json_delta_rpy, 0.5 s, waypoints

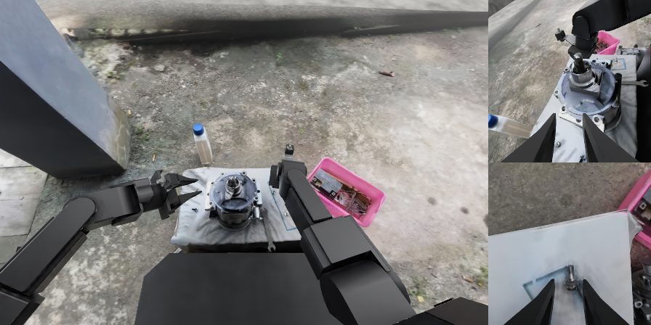R 530 -112 245, 24 -2 -97, -16 -99 -2, 29. L 434 145 429, 43 -77 -48, -90 -37 -23, 28. Base. Camera 217 25 934, 50 -1 -87, 0 -100 1

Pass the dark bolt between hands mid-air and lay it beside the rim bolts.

{"right": {"position": {"x": 0.2, "y": -2.7, "z": -1.7}, "rotation": {"roll": -0.9, "pitch": 0.3, "yaw": 0.9}, "grip": 0.00}, "left": {"position": {"x": -2.6, "y": -85.9, "z": 52.8}, "rotation": {"roll": -1.3, "pitch": -16.6, "yaw": -25.4}, "grip": 0.25}}
